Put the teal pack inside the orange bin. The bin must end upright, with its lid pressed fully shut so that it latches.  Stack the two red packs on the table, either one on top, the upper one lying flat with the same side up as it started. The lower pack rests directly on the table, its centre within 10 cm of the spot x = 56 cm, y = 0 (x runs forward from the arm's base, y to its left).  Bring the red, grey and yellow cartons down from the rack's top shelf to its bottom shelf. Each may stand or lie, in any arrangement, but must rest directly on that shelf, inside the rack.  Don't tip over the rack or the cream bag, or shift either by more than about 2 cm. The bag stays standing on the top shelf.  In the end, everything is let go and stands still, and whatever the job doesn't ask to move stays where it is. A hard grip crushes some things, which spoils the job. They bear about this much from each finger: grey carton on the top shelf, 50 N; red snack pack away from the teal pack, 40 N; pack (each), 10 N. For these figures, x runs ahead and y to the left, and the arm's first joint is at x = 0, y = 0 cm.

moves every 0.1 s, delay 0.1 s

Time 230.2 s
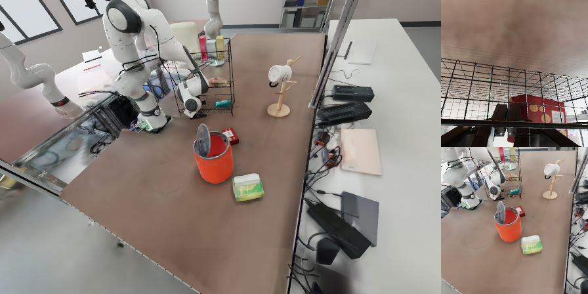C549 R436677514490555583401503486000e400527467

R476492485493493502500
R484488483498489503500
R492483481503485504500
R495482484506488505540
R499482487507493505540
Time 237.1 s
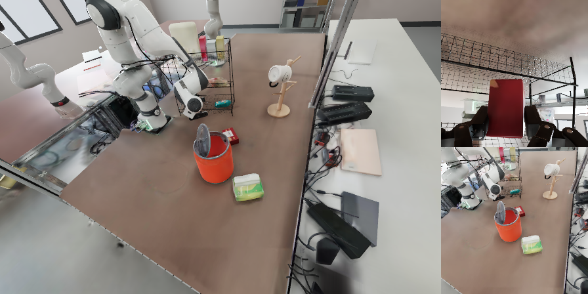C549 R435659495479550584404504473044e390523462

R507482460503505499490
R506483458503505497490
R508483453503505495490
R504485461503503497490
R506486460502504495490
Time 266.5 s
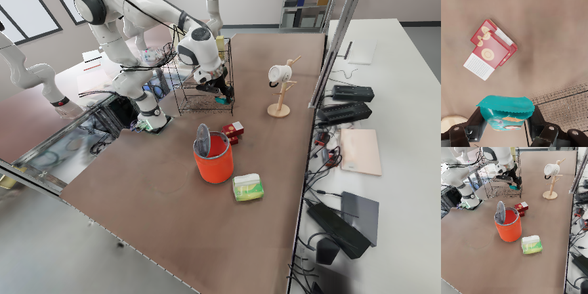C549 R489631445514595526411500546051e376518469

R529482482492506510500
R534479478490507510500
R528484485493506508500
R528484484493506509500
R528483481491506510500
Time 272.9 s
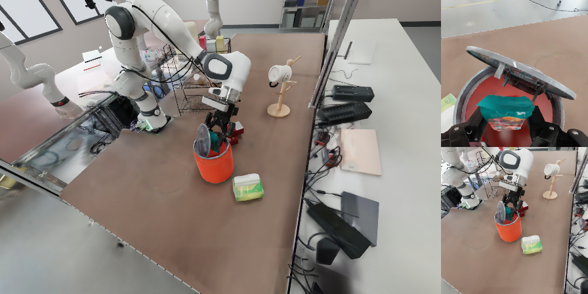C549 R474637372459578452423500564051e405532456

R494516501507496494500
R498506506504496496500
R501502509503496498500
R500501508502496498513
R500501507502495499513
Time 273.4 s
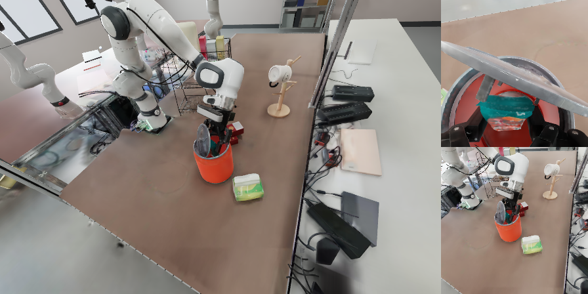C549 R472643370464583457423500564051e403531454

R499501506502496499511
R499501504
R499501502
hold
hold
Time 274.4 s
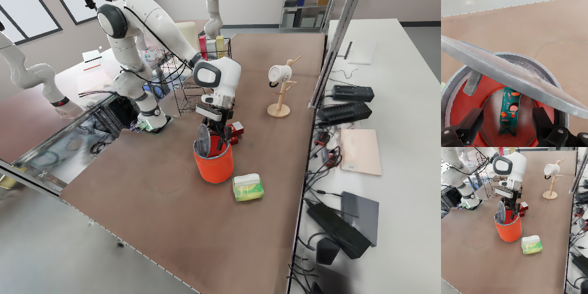C549 R472643372467584458421499561064e401529455

R512464510503500497460
R516443514504501497460
R514428517504501497460
R511422515506503497460
R509423513508505496460
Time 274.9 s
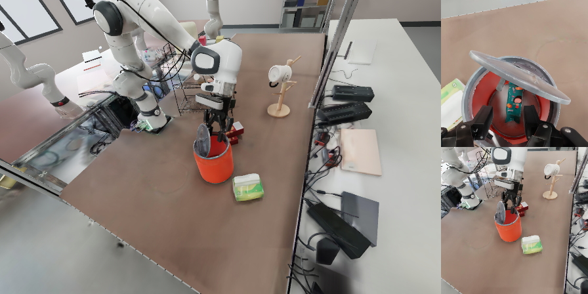C549 R476631374471587460420501561041e397527456

R504432506511509493466
R500441499513513491473
R486462486513515491480
R473480477512517491487
R474494479509513495494
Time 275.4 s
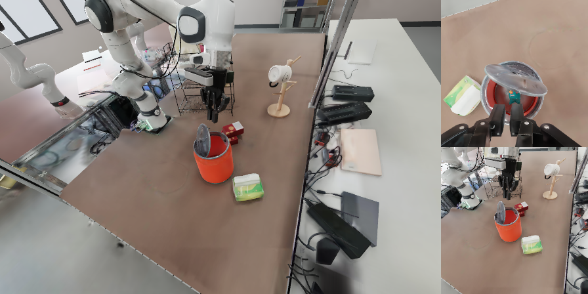C549 R477605376480595477429502570004e390524457

R470505480507512496500
R469510483506511497500
R466514482506511496500
R473512487504508497500
R493517497502505498500
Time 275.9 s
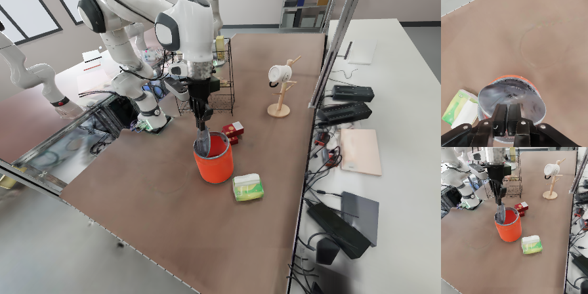C549 R467606367484598487439500579000e387524455

R514523509501503499500
R523524514
R530528516
R534530515500503501500
R535535513499504501500
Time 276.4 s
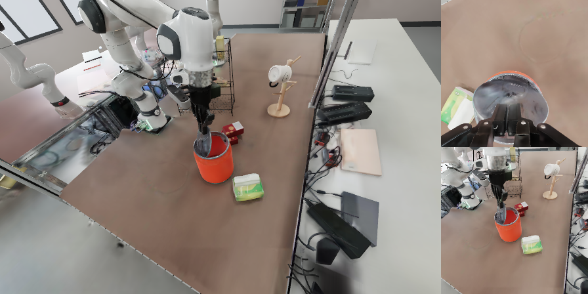C549 R469613369486599490440500580000e389524454

R535539512499504501500
R530541509499504501500
R524540506500504501500
R518532503500504501500
R513528501499504501500
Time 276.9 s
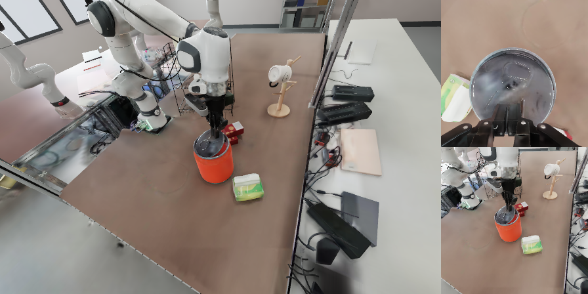C549 R479625373486599490440500580000e395527452

R510523501499504501500
R508521501499504501500
R507519501499504501500
R506518501499504501500
R505517501499503501500e506505494
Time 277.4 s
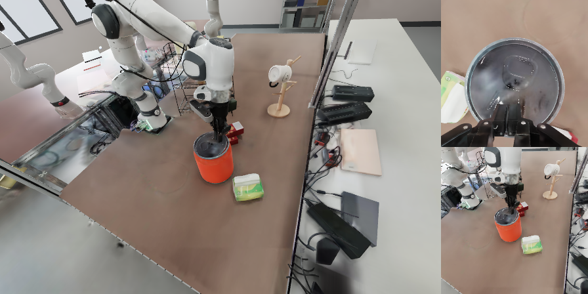C549 R481631374486599491441499580000e398529451

R505517501499503501500e506505494
R504517500499503501500
R502518498498503501500
R501516498498503501500
R501513498498503502500
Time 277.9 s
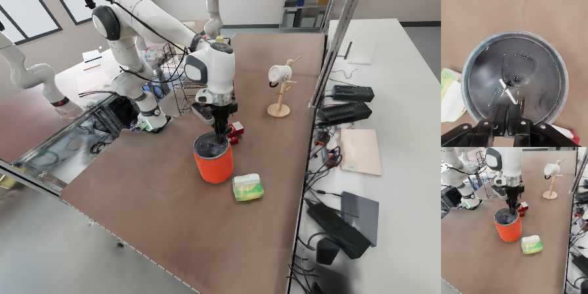C549 R482635375487599491440499580000e399530450

R501511498498504502500
R501511498498504502500
R501511498498503502500
R501511498498503502500
R501511498498503502500
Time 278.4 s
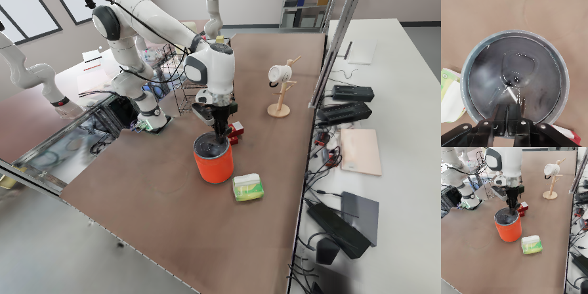C549 R482635375487599491441499581000e399530450

R501511498498503502500
R501511498498502502500
R501511498499502502500
R501488499
R501465501
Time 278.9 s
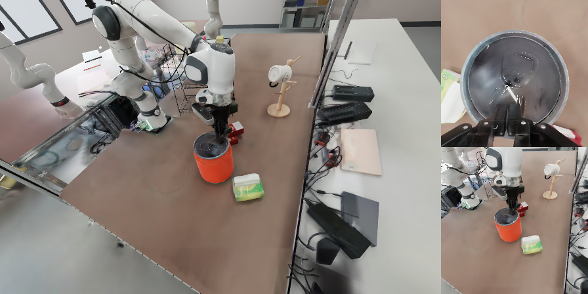C549 R482635375487599491442500581001e399530450

R500449517503498499540
R497438533506495497540
R494444545509492496540
R491454550511491495540
R489466551512490495540
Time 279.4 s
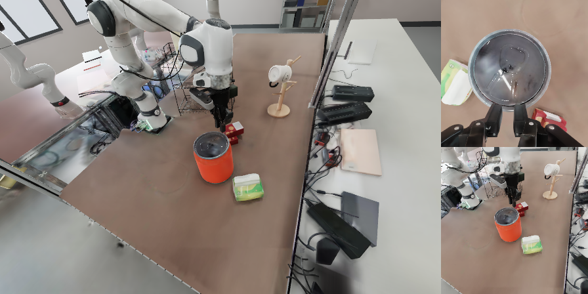C549 R485619382492599494438499578019e394526454

R488481538509493497533
R488483537509493497527
R488482540510492497520
R489478546511491496514
R489481537508493497507
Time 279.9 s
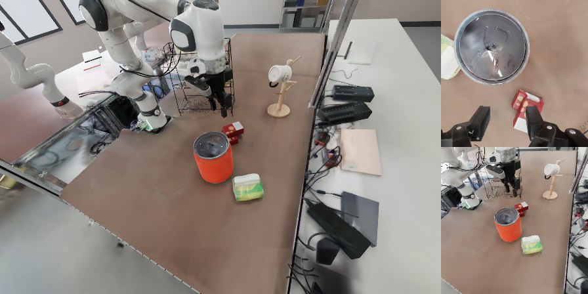C549 R484612394498600503431496572048e387522458

R488479538508493497500
R488479541509492497500
R489477546511491496500
R489481537509493497500
R489480538509493497500
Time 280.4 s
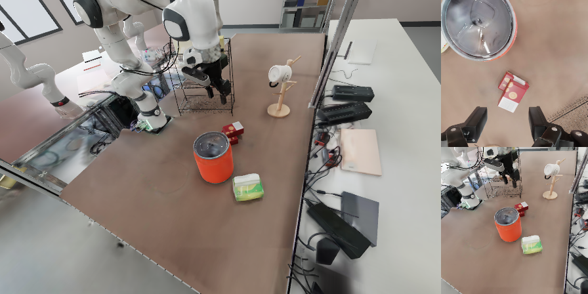C549 R484604409503599514423493564055e380520463

R489479541510492496500
R490476546511491495500
R491481537508493497500
R490480538508492497500
R490479542509492496500
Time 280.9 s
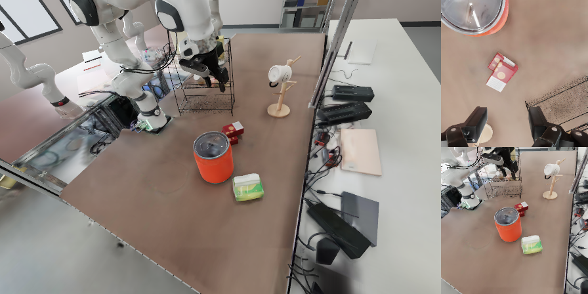C549 R483597421508597524418493556055e374518466

R491476547511491495500
R491481537509493496500
R490480537508492496500
R490479540509491496500
R490476546511490496500
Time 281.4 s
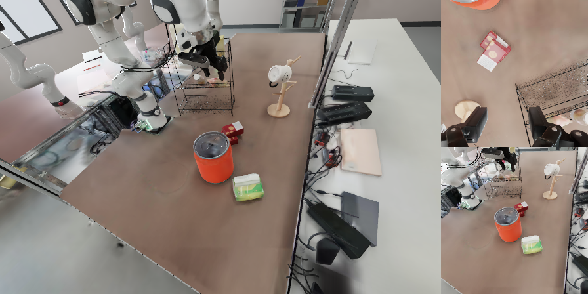C549 R482590434511593534412493547055e369518469

R491481536509493497500
R491480537508493497500
R490479539509492496500
R490476545510491495500
R490481536508493496500
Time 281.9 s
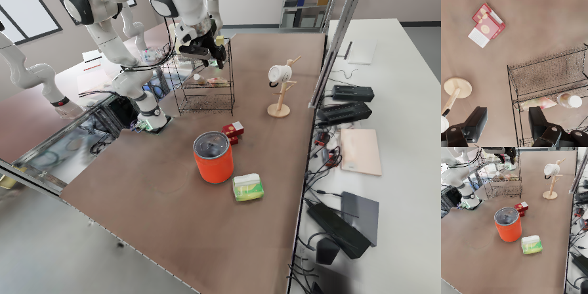C549 R482583447513589544408495538055e366517471

R491481537508493497500
R492480540509492497500
R493478546510491496500
R493483536508493497500
R493484537508493498500
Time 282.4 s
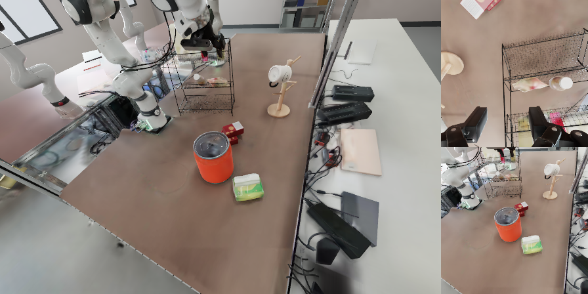C549 R482576461514584553404497529055e362517473

R494483540508493498500
R495482546509493497500
R495485536507494498500
R495487537506495499500
R497487539506495499500
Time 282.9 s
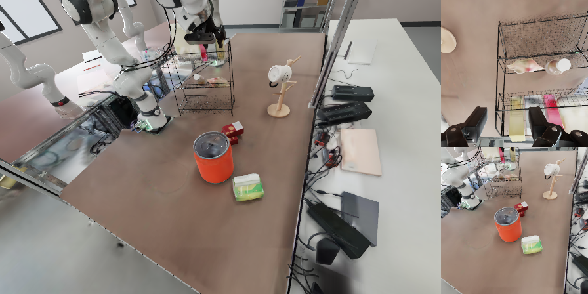C549 R482571475513579560403499522055e361517474

R499486546507495499500
R499489536505496499500
R501491536505497500500
R504492538504498500500
R507492542504499500500
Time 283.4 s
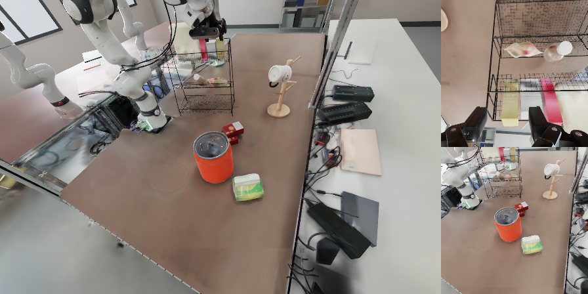C549 R483568488511575565401500516055e360517475

R507494535504500501500
R507494531503501502500
R507495526503501502500
R507495523503501502500
R507495521503501502500
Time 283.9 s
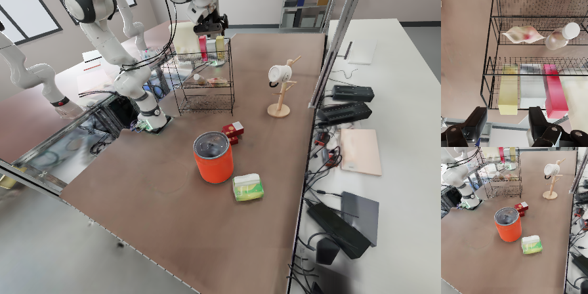C549 R485567501509573567401501512055e361517476

R507496518503502502500
R507496515503502502500
R507496513503502502500
R506496512503501502500
R506496512502501502500
